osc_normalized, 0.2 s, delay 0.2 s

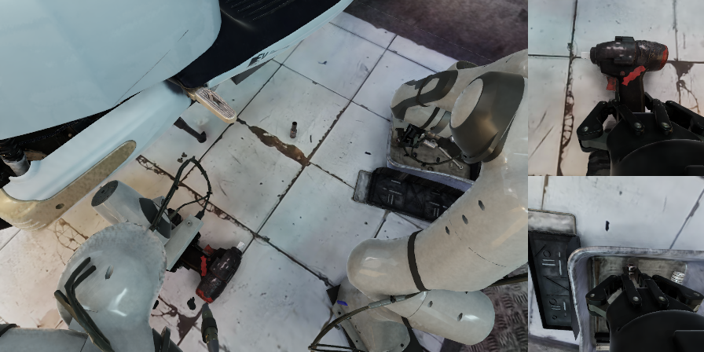R 392 -648 32, 3 6 -100, 83 -55 -1, 22. L 267 106 38, -35 -26 -90, -61 80 0, 56. Camera 52 -30 963, 38 -14 -92, -35 -94 0

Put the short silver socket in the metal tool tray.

[0.005, 0.000, 0.000, 0.005, 0.007, -0.002, 1.00, 0.000, 0.000, 0.000, 0.000, 0.000, 0.000, 0.64]
